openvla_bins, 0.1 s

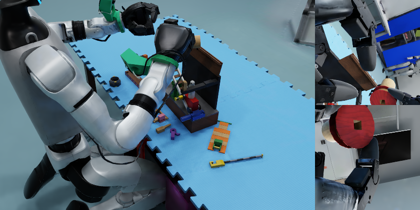R 50 -172 855, 41 -10 91, -5 -99 -9, 48, tips 3 57 128, 0 114 121, -42 46 51. L -26 -239 918, 43 58 -69, -78 62 3, 25, tips -5 -72 128, -6 -104 123, -46 -48 60. Camera 655, 0 -79 -62

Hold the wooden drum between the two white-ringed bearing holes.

121 123 129 128 131 115 0 128 128 128 128 128 128 128 128 128 127 127 127 123 131 128 86 128 128 128 128 128 128 128 128 128
